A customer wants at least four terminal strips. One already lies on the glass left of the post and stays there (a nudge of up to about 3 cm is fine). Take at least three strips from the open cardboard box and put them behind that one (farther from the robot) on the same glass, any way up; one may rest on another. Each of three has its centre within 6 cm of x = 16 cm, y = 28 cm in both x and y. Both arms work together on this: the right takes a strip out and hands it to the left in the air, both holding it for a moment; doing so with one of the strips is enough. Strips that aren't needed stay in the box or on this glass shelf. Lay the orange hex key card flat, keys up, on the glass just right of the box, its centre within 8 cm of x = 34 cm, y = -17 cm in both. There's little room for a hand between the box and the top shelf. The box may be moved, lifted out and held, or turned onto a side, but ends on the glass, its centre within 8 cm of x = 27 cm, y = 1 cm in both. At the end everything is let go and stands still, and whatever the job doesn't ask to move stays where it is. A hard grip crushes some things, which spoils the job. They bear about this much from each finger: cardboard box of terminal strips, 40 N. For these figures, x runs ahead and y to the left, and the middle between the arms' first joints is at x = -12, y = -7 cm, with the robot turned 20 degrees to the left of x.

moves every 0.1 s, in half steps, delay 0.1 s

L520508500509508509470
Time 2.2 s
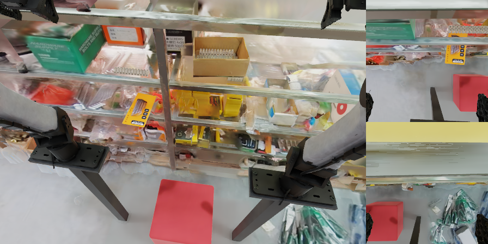C552 R597561368509589545599498483094 L415560377505588547599501487094

L542514499517516517470
L556518496524518522485
L550508496530512524500
L542506501530506522500
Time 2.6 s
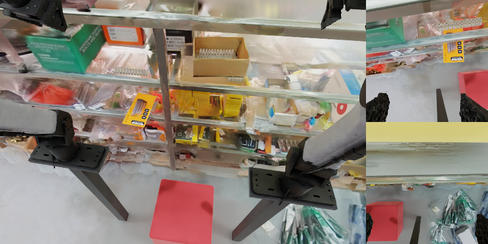C552 R597561368509589545599498483094 L426564374506585552595512470065

L540510503525506518500
L540512503525506516500
L542512503525506516500
L550512500527510516500
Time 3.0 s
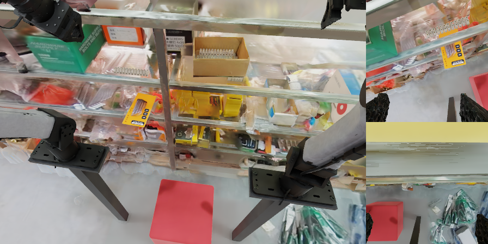C552 R597561368509589545599498483094 L436568372506581558587524457065

L556510500529514514500
L558510500531516512500
L560510503529516512500
L545504509525508506500
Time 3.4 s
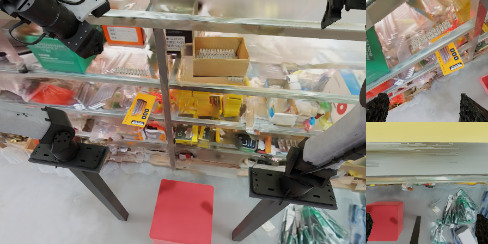C552 R597561368509589545599498483094 L448572369511575565575537445065

L551506512523510508500
L561512511523516510500
L561512507521518508500
L567512511521520510500
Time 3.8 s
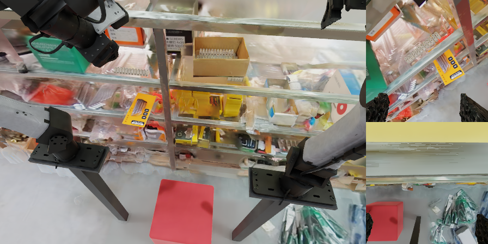C552 R597561368509589545599498483094 L458575368514571569566545440065

L573510514523522510500
L569510515523522510500
L576514518523524514500
L580514522523526514500
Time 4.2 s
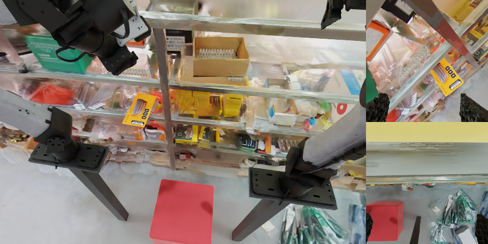C552 R597561368509589545599498483094 L469580369517568571555553435065

L578508520523526512500
L580510524523526512500
L582512528523526512500
L578512528521524512500
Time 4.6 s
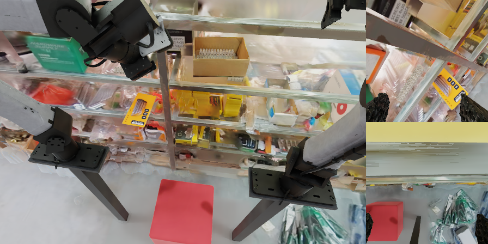C552 R597561368509589545599498483094 L481584372522565573541561433065

L581514532521524512500
L583514536521524512500
L577514536521524512500
L577520538519522513500
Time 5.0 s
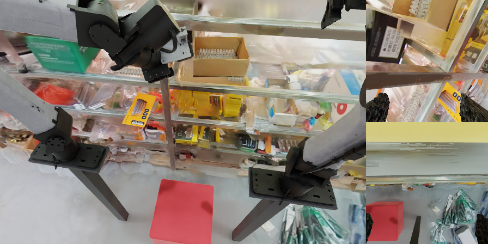C552 R597561368509589545599498483094 L493588375527561574527569433065

L575522542519520513500
L569522541515518511500
L575520542515518511500
L577510542515520507500
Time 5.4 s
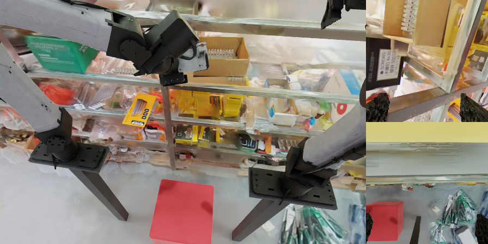C552 R597561368509589545599498483094 L502596380528560575513575435065

L581504542512520505500
L563492533510516499500
L556488528510512499500
L548490524508510499500
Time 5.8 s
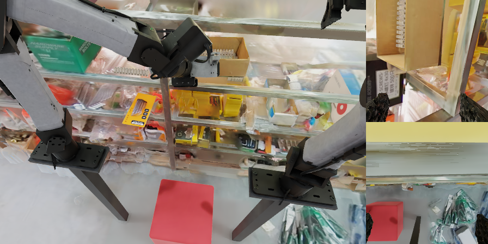C552 R597561368509589545599498483094 L511599384531558575503578438065

L548496526506508500500
L540498525506508500500
L534496523504506500500
L532494520504506498500
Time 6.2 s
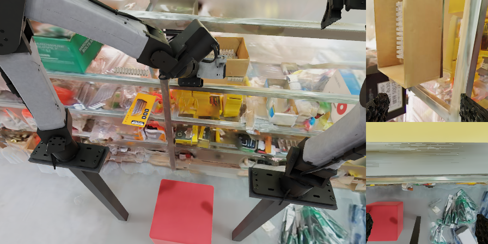C552 R597561368509589545599498483094 L515602386532558575498579439065

L532492520504506498500
L532494520504504498500
L530496520504504498500
L525494518
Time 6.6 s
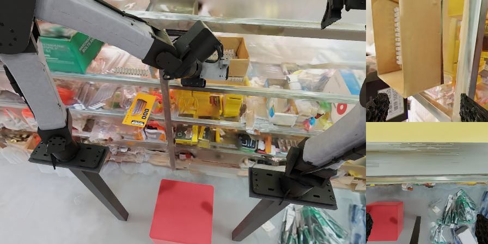C552 R597561368509589545599498483094 L518603387533558575495580440065

L519492517
L517488515
L515488515
L515488513
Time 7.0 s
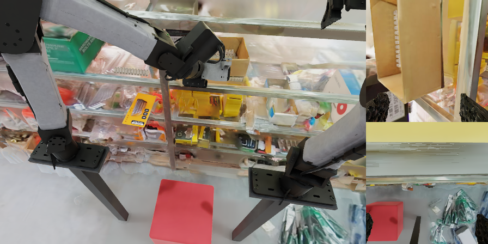C552 R597561368509589545599498483094 L519603387533557575495580441065

L515488513
L513490511
L508494505
L504498502
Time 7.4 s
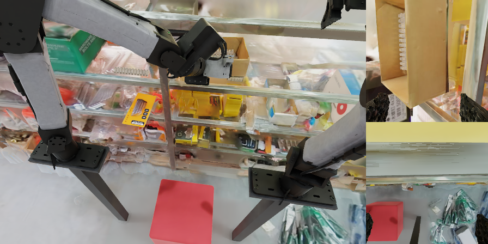C552 R597561368509589545599498483094 L520601389534556575497581441065

L500502500
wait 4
L514512523504498500500
L530520546506494500500
L532520548506494498500
